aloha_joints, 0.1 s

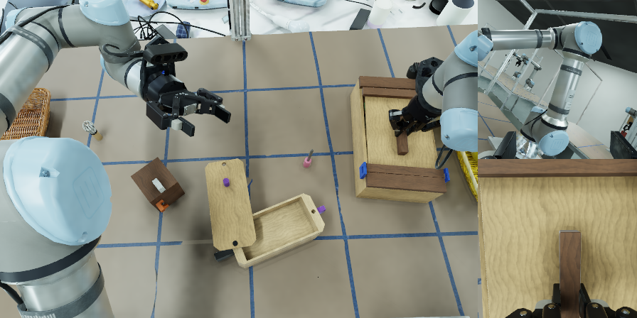R joints 72 -76 112 -130 -89 -11, 554 -404 109, 6 -1 -100, -13 -99 0, 19. L joints -89 -132 -64 -176 45 158, 461 57 340, -68 -72 16, -57 65 50, 88. Camera 174 -3 817, 41 3 -91, -3 -100 -4
[-1.559, -2.300, -1.120, -3.080, 0.788, 2.762, 1.00, 1.262, -1.332, 1.948, -2.274, -1.557, -0.184, 0.22]

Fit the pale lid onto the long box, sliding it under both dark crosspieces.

[-1.559, -2.300, -1.120, -3.080, 0.788, 2.762, 1.00, 1.265, -1.311, 1.917, -2.228, -1.559, -0.181, 0.00]
